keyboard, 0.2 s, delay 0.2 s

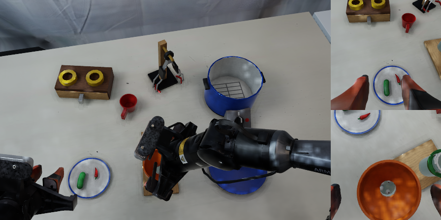R -10 608 232, -43 88 19, 41 0 91, 99. L -225 548 187, 10 64 76, 99 0 -14, 34. Camera 743, 0 86 52, 100 0 0

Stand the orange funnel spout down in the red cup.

R> a1 f5
